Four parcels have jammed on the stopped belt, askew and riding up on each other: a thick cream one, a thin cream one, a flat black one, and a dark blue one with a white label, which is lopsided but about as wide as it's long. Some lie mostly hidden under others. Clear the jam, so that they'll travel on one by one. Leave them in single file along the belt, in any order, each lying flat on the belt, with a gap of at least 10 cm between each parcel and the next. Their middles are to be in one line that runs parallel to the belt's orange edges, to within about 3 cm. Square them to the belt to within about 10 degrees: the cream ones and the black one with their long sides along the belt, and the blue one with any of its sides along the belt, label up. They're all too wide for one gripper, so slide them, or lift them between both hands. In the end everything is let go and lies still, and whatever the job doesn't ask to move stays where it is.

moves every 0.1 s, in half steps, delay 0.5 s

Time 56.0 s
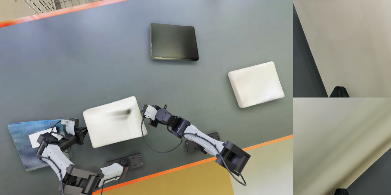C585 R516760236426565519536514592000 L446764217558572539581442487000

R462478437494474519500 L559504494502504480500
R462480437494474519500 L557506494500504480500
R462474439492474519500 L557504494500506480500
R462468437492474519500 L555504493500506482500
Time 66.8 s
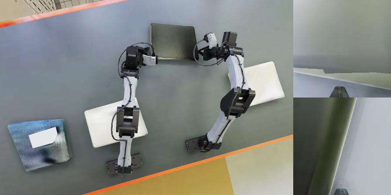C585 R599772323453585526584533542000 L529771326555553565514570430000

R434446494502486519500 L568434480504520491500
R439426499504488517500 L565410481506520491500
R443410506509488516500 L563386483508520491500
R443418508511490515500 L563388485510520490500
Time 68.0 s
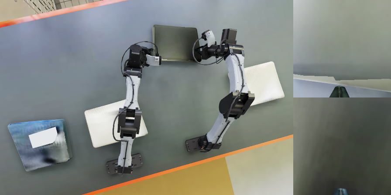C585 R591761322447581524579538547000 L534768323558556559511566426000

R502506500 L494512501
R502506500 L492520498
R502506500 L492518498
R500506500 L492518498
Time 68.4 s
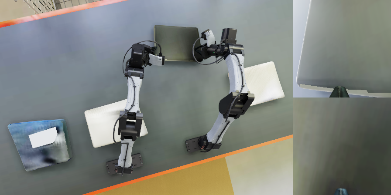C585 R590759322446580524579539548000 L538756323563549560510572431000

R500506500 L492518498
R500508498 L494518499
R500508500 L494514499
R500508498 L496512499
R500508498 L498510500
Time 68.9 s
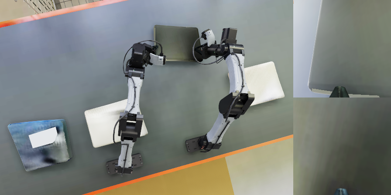C585 R590759322446580524579539548000 L538755324563549560510572432000

R500508498 L500508500
R500508498 L500506500
R500506498 L500506500
R500506498 L500506500
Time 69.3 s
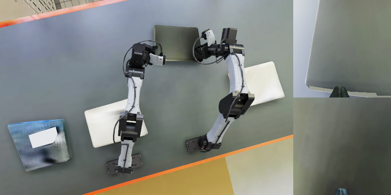C585 R590759322446580524579539548000 L538756324562550561510572431000

R500506498 L500506500
R500506498 L500506500
R500506498 L500506500
R510494500500502502500 L492498498
R522480505501504504500 L484490499498498500500
R541478509504508511500 L472496496496496499500
R568474519509514516500 L456500495494494501500
R583486522510518519500 L444508494492492500500
R583496524510516521500 L440506495492490498500
R572510517508514522500 L446508495492492498500
R566524518508512522500 L453512492492494498500
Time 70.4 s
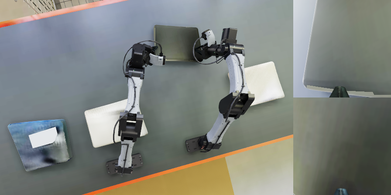C585 R591758322445580524579540547000 L538757323562550560510571430000

R562530517509510522500 L459516493492496498500
R561536513509510522500 L461524492493496496500
R537552508509504524500 L475534491493498496500
R516568499507500524500 L488548489491502496500
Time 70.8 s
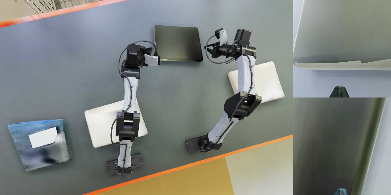C585 R606757325442574534580545540000 L529762322558555560514566426000

R478564489504494521500 L516544493491506496500
R457550483500490518500 L532546495490508498500
R450530483499490514500 L540538496492510498500
R463514492500492510500 L532516503498508498500
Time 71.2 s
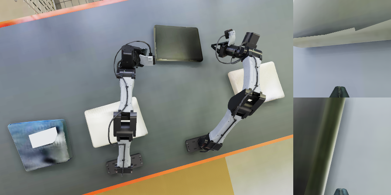C585 R616761329439567542579548538000 L524764322557556560516564425000

R459512491498490508500 L536502506503508497500
R461510492499492506500 L536502506503508497500
R461512492499492504500 L535504508502508498500
R463514490499492504500 L536506506500508498500
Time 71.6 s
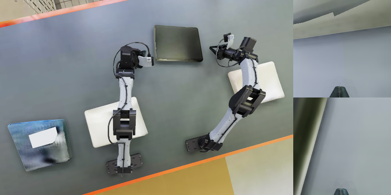C585 R616771328433560544575553540000 L523770320557559557516560422000

R467508493499492504500 L532506505500508498500
R469506491499492504500 L528508504500508498500
R469506491500492502500 L528510504500508498500
R469508491500494502500 L526510502498508498500
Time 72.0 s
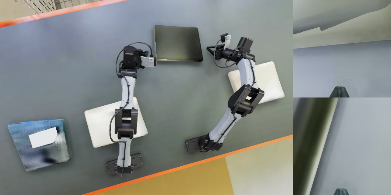C585 R612772327431559542572555542000 L528772320559559555514560421000

R475506493500494502500 L522508501498506498500
R481502494 L518506502500506498500
R487498495 L514504503
R489498496 L514504503
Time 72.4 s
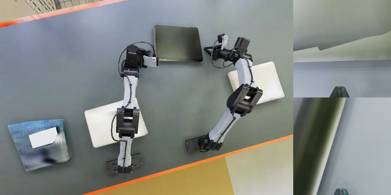C585 R609773327430558541571555543000 L531772321560559555513560421000

R489498496 L514504503
R489498496 L512504501
R489498496 L508504500
R491498496 L504500499
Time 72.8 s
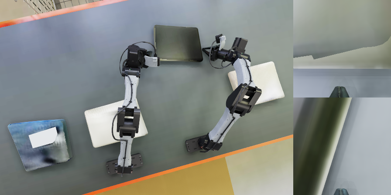C585 R607774326429558539570556544000 L532773321560559554512560421000

R495498497
R496498499
R498498500
hold
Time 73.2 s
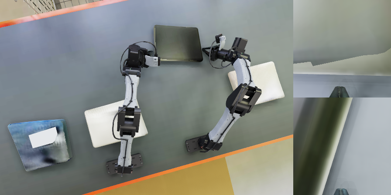C585 R606774326429558539570556544000 L534773321561559553511560420000

hold
hold
R494496499 L504500501
R490496498502498498500 L510500502500502500500
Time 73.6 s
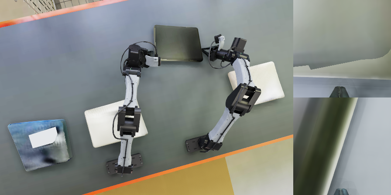C585 R606774326428558538569556545000 L534773321562558553511560420000

R482494498504496501500 L518498500500504498500
R474490498503494503500 L526496495501506496500
R462488496501492504500 L535496489499510496500
R450486493501490506500 L547494483499514494500
R439480491502486511500 L558486480500518492500
R427474488501484513500 L571480476500520490500
R430454491503484513500 L566456479503520488500
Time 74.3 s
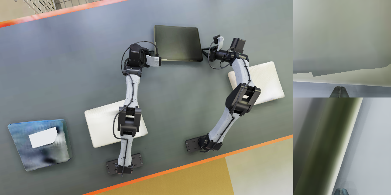C585 R604774325427557538568557546000 L535772321562558552511560421000

R434434494505486513500 L565434481504518489500
R439412497508486512500 L561410482507518487500
R445394500508488512500 L559388484509518488500
R447396507512488511500 L563388485511518486500
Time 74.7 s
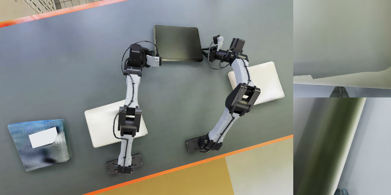C585 R604774325426556537567558546000 L535772321562559551510559420000

R448404515518488512500 L564390489515518487500
R448418515518488512500 L564394489516518485500
R448428513516488512500 L564396489516518485500
R448432511514488511500 L566398490516518485500
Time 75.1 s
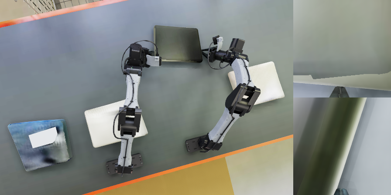C585 R603774323426558535567559544000 L535772321561561550510557418000

R448432511514488511500 L566398490516518485500
R448432511514488511500 L566398490516518485500
R448432513516488512500 L566396490516518485500
R451432500514486511500 L569404474513518486500
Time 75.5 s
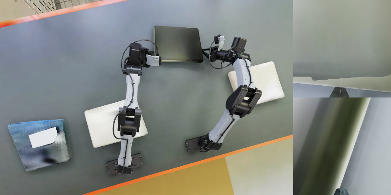C585 R603770323426558535567559544000 L534771320561562549510555417000

R452434486512486513500 L573412456511516486500
R456436466512484513500 L579414429507516487500
R461442451510484512500 L587420408501514486500
R473448443510484510500 L598424396499516485500
R475450464512486511500 L599426419501518484500
R477452464510488510500 L602428416499520484500
R475454456510488510500 L597432408499518484500
R476456442506488511500 L599432392497518483500
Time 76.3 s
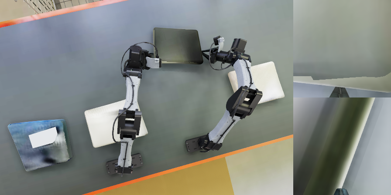C585 R602768318426558532567559545000 L534770315559563550511555417000

R473454462508488512500 L594430416500518482500
R471456463510488512500 L594430416500518482500
R469458454507486514500 L590432407500518482500
R470460438505488513500 L591432391498518481500
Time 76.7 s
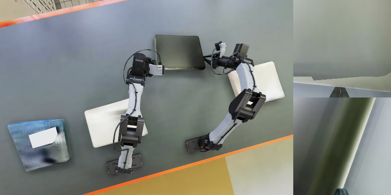C585 R605769312426560531567558546000 L537769306557566549511553416000

R477462438505488513500 L596430388498518481500
R477462436505488513500 L596432388500518482500
R475464435505488513500 L594432387500518480500
R475468433505488513500 L591434389500518480500
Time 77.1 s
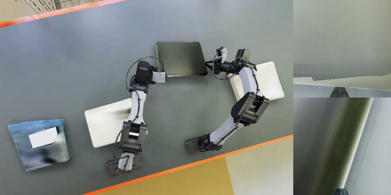C585 R608769304427562528567558546000 L540769295555569547512549414000

R475470433503488513500 L589434390500518480500
R476472431501490513500 L589432390500518480500
R476476429501490513500 L589432392501520478500
R477476427499490512500 L586432394503520478500
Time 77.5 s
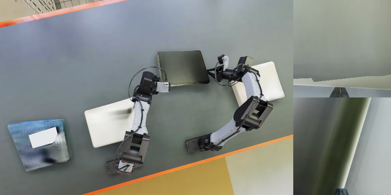C585 R611769291427564524567559546000 L543769279552573544512545411000

R477480426499490512500 L586432394503520478500
R478482424498490510500 L586432394503522478500
R478484422497490512500 L584434395503522476500
R477486417496490511500 L581436397505522477500
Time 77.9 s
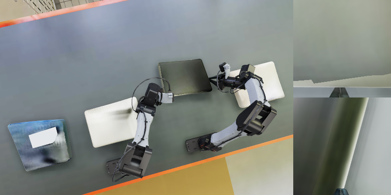C585 R613769281427566521566559547000 L546768266550576542512541410000

R477490415494490511500 L581436399505522477500
R478492413494492511500 L579438409505520475500
R475494417494494511500 L572440421504518472500
R472494429493494513500 L566442442504516472500
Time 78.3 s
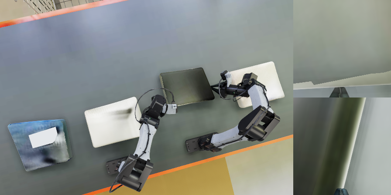C585 R616769269428568517566558548000 L549768252547579539510539408000

R468500438491494512500 L563448456504514472500
R467506444491496512500 L560452466506514473500
R467508446489498514500 L558456467506514471500
R465506454489498514500 L558452476506514471500
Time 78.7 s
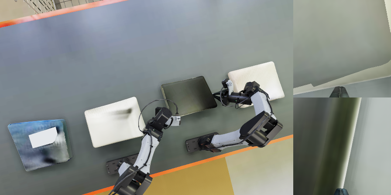C585 R619769257430570515566556550000 L554769235546582534504536407000

R465506462489498514500 L557452482506514471500
R464506470489498514500 L558452488506514471500
R464510468487500514500 L556458487506514471500
R464516468486500516500 L556464487506516473500
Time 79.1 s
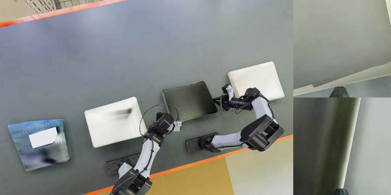C585 R619771251430570515566555552000 L554771229546583532503535406000

R462518465484498515500 L554470487505516475500
R462518465483498515500 L554470487503516476500
R463516463483498515500 L554470487503516476500
R461514463482498517500 L552470485503516476500
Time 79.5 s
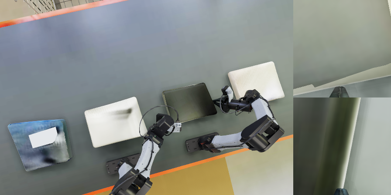C585 R620772250431570515566554553000 L554772229546583533504535406000

R461514463480498516500 L552470485501516476500
R461512463480498516500 L552468485501516478500
R461512463480498516500 L552468485501516478500
R461512463480500516500 L552468485501516478500
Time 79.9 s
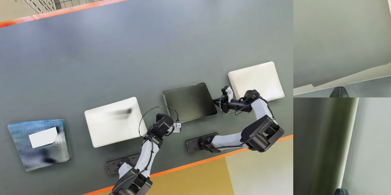C585 R620773250431571516566552553000 L555772229547581534505536407000

R461512463480500516500 L552468485501516478500
R461512463480500516500 L552468485501516478500
R470514467483500513500 L540478484500512482500
R479514473485500511500 L530490482497510485500
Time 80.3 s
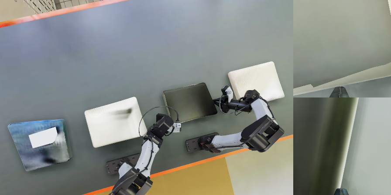C585 R620773250431571517567552554000 L555772229547581534505537407000

R494512480489502506500 L513504478495506493500
R508512490492504500500 L493520474492502498500
R518498494492506500500 L482504470492498498500
R529484498492508500500 L468488467494496499500
R532456503497508497500 L466454476497494497500
R537436510504508489500 L477420491503494495500
R534420511512506484514 L485404501506494493514
R534408513514506481506 L493392515510492492506
R534408511514506481532 L494388517510492492532
R533410509512506482528 L492390517510492492528
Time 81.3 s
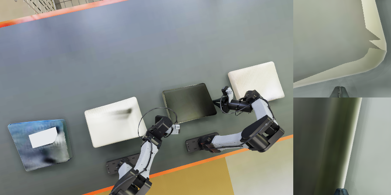C585 R620770249429569515565556551000 L552772224546584529503532405000

R531410509512504482540 L492392517510492492540
R527410508514504481535 L495392515510492492535
R523410505514504481522 L497392516510492492522
R520408502514504481506 L497392516508494493506
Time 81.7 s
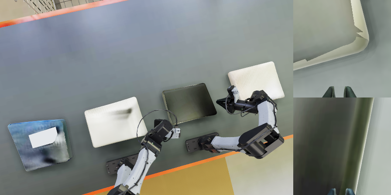C585 R621758250432571518568552552014 L550761222546584528503530405014

R522436505510504484500 L497422514508494493500
R522466505507504487500 L497452514509494494500
R520486502502504492500 L492478507505494495500
R516490499501504494500 L491482506505494495500
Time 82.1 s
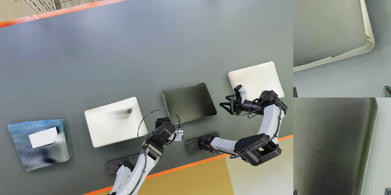C585 R623744251436573523571545554067 L550746222546584529503530405066

R518492500501504494500 L491482506505494495500
R518492500502504492500 L491482506505494495500
R515492499501504494500 L491486504505494497500
R511496498 L493492503
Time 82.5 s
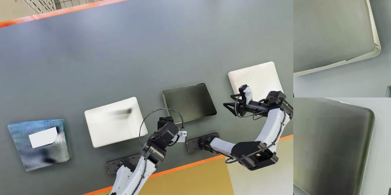C585 R623735251439575526573539556070 L551736223547583530504532405069

R506496499 L495498503
L495502503
L498502502
hold
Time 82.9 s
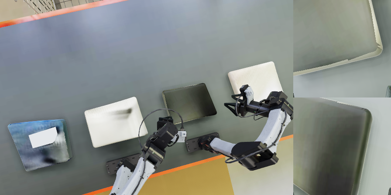C585 R624735252440575527574538556070 L551735224548582531505533406069

hold
hold
hold
hold
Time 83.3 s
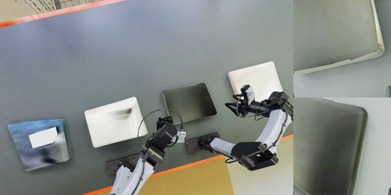C585 R625734251442576528575537556070 L550734224548581533507534406069

hold
hold
hold
hold
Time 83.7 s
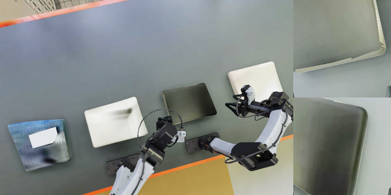C585 R625734251442576528575537555070 L550734224547582533507534406069

hold
hold
hold
hold
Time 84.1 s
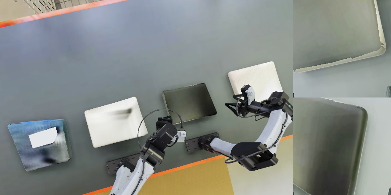C585 R625734251442576528575537555070 L550734224547581533507534406069

hold
hold
hold
hold
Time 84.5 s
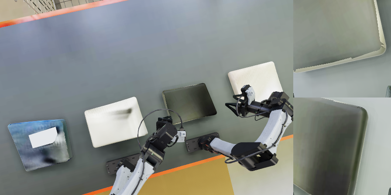C585 R625734251442576528575537555070 L550734224547581533507534406069

done
